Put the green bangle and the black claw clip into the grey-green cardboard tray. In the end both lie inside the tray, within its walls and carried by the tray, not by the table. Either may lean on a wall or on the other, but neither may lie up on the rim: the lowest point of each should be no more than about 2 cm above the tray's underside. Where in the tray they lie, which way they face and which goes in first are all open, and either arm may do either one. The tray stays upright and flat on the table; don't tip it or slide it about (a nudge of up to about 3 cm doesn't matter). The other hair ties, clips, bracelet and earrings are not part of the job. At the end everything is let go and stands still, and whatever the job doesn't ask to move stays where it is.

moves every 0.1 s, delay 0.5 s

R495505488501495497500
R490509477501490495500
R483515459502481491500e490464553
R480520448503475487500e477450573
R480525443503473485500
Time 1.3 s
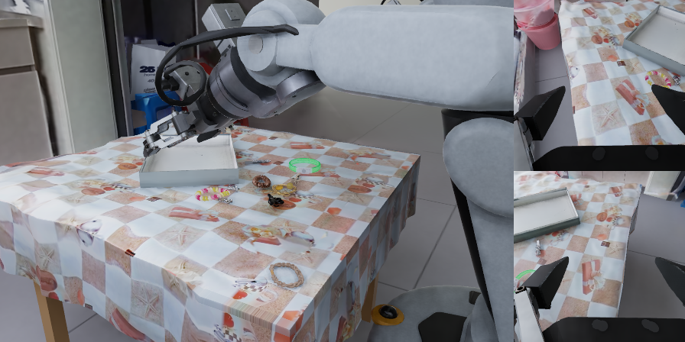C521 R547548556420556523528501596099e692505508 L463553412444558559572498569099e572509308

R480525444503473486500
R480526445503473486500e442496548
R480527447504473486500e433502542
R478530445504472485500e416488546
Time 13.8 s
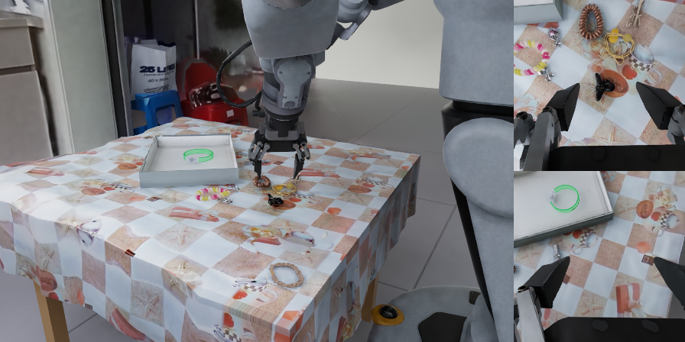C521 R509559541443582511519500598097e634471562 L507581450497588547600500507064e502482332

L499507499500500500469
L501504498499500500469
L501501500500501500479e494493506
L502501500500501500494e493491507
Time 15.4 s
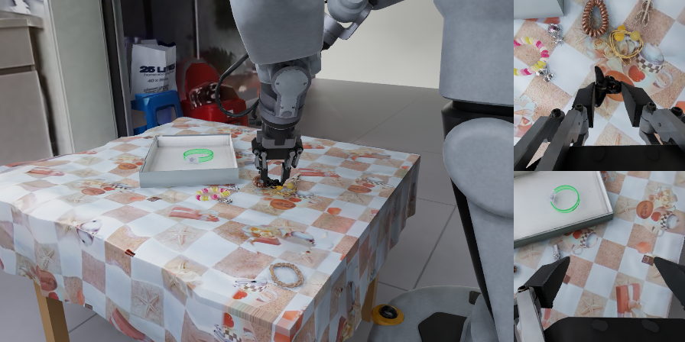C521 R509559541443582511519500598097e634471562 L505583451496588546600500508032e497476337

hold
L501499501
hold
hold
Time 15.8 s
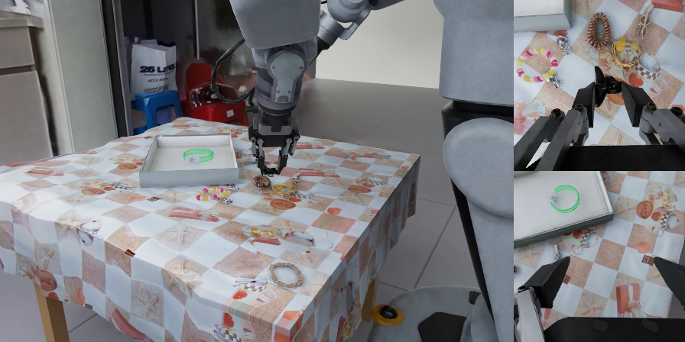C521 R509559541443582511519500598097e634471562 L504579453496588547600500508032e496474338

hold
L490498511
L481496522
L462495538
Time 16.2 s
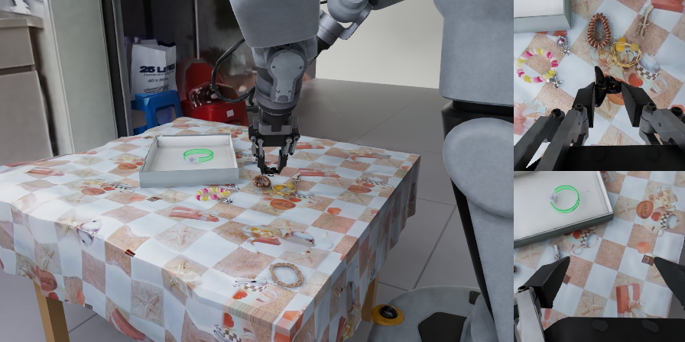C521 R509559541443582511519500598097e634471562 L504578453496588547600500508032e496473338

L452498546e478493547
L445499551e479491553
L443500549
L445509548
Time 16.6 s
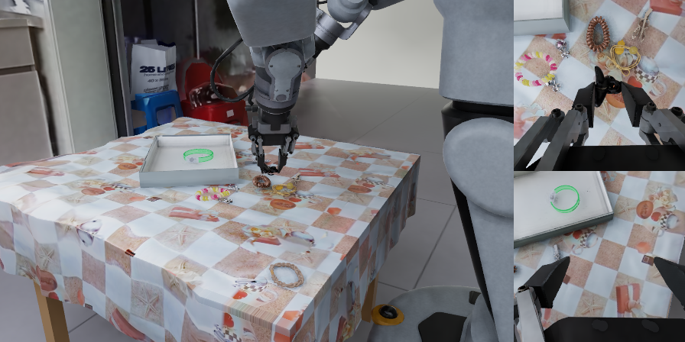C521 R509559541443582511519500598097e634471562 L503578456497588547600499508032e494473342

L445516547
L458528533
L468536520e499511539
L482534508e500508528
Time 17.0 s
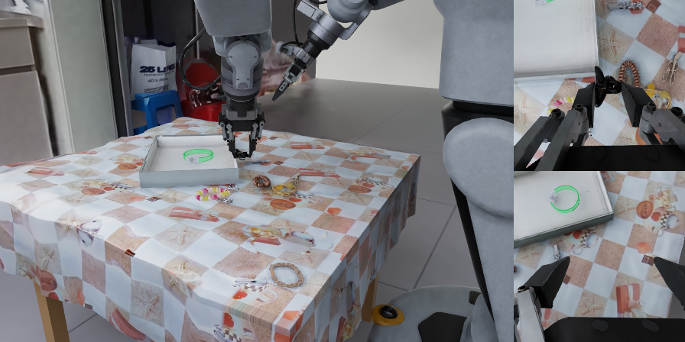C521 R509559541443582511519500598097e634471562 L487577476498588547600499506032e487472360

L488526502
L493513500
L497505499
L498501499
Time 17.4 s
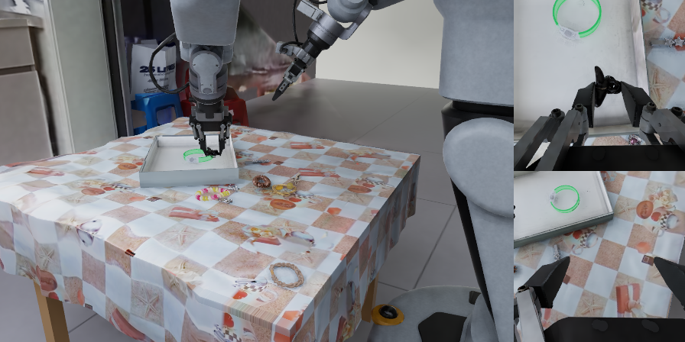C521 R509559541443582511519500598097e634471562 L470584494497588548600500507032e484475379

hold
hold
L500500499500500500524
L500500499500500500524
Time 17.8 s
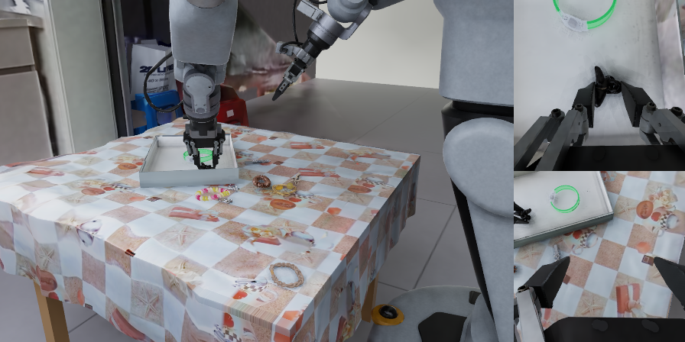C521 R509559541443582511519500598097e634471562 L466593495496588547600500508032e484477386

L500487499500500500517
L500474500e497478497
L500454499e497466490
L503443494
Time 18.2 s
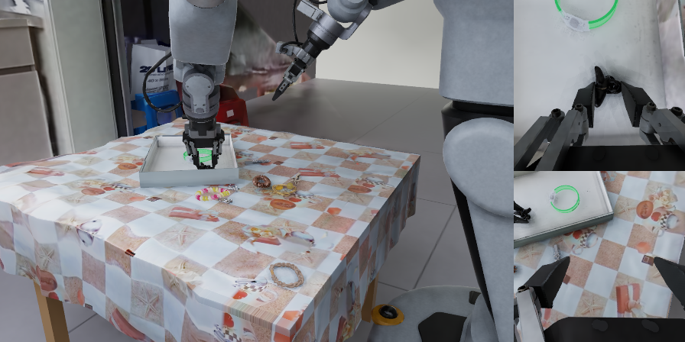C521 R509559541443582511519500598097e634471562 L466593495496588547600500508035e484477386

L511448478
L519456467
L522475465e506472465
L520486472e506475477
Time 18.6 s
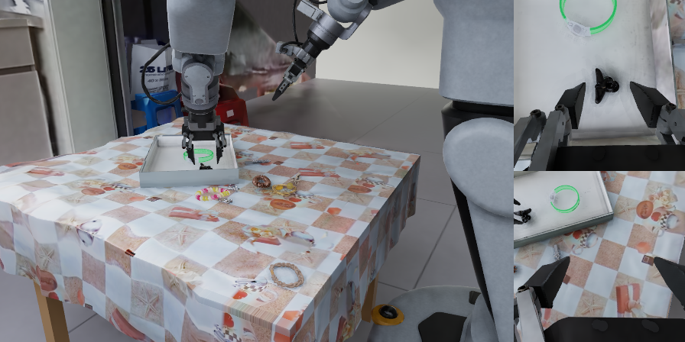C521 R509559541443582511519500598097e634471562 L466586495496588547600500508055e483472384

L512495484
L504498495
L502499501
hold
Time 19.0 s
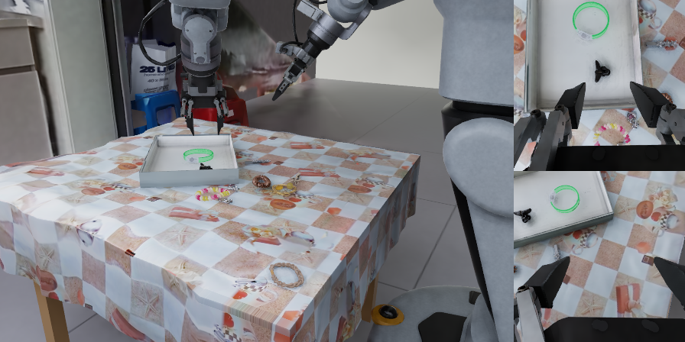C521 R509559541443582511519500598097e634471562 L469567484495588547600500509055e484460371

hold
hold
hold
hold
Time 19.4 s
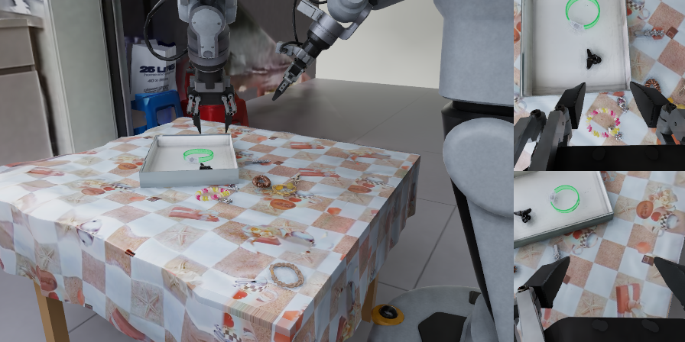C521 R509559541443582511519500598097e634471562 L473564479496588547600500508055e485455366

hold
hold
hold
hold
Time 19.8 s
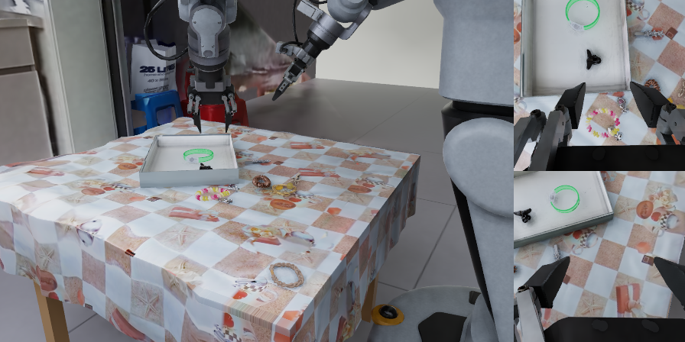C521 R509559541443582511519500598097e634471562 L473564479496588547600500508055e485455366

hold
hold
hold
hold
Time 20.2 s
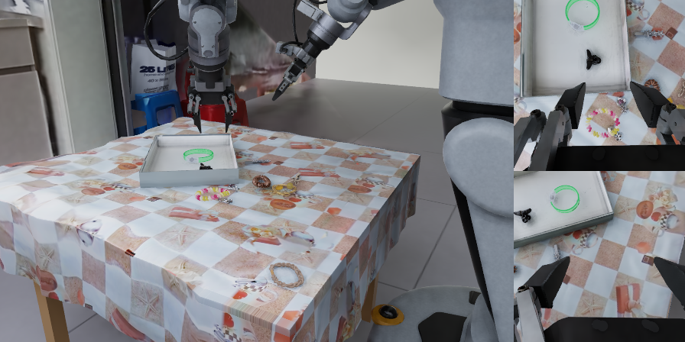C521 R509559541443582511519500598097e634471562 L473564479496588547600500508055e485455366

hold
hold
hold
hold
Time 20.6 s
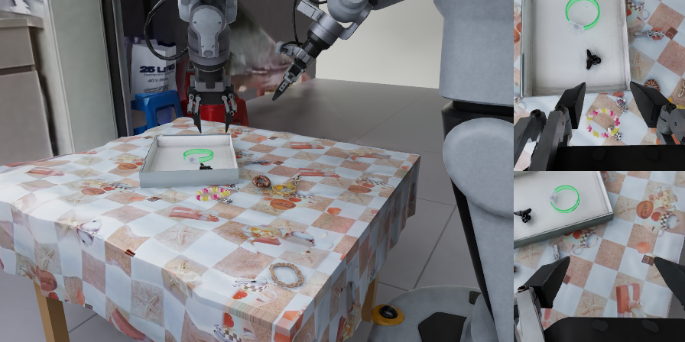C521 R509559541443582511519500598097e634471562 L473564479496588547600500508055e485455366

done
